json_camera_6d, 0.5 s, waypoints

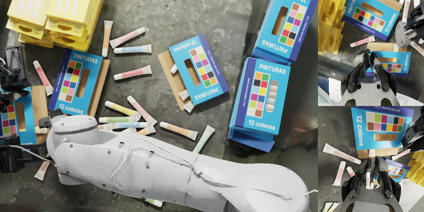R -221 48 1041, -38 -9 92, -15 -98 -15, 17. L -285 -33 1038, 57 1 82, 21 96 -16, 0. Camera 1051, 0 -16 -99
{"right": {"position": [-0.221, 0.048, 1.041], "rotation": [-0.914, 0.191, -0.358, -0.146, -0.978, -0.151], "gripper": 0.017}, "left": {"position": [-0.285, -0.033, 1.038], "rotation": [0.797, -0.263, -0.544, 0.213, 0.965, -0.155], "gripper": 0.000}}

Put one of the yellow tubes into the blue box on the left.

{"right": {"position": [-0.221, 0.047, 1.040], "rotation": [-0.914, 0.190, -0.360, -0.142, -0.978, -0.155], "gripper": 0.018}, "left": {"position": [-0.286, -0.032, 1.038], "rotation": [0.800, -0.270, -0.535, 0.221, 0.963, -0.155], "gripper": 0.000}}
